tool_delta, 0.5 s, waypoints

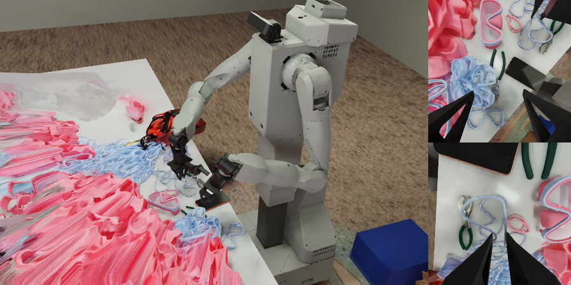R -153 1237 1525, 4 100 0, -69 3 -72, 24. L -25 1179 1335, -37 91 21, 47 -1 88, 89. Camera 1325, 0 56 83, 100 0 0

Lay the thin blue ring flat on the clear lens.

R521619485497497476498 L500500500500500500501
